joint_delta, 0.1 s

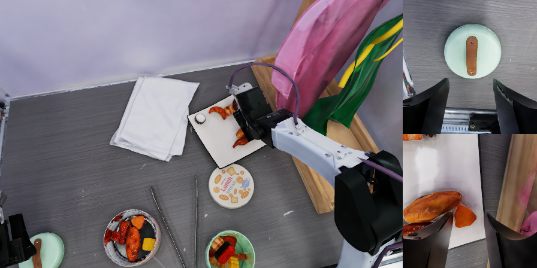R joints 14 119 83 -24 22 -8, 469 -262 42, 54 -25 -80, 15 -91 39, 43. L joints 25 83 61 -52 7 22, 250 418 102, 29 1 -96, 5 -100 1, 57. Camera 147 2 769, 42 -10 -90, -22 -98 0

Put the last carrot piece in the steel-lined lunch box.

R502493485503485488499 L500500500500500500501
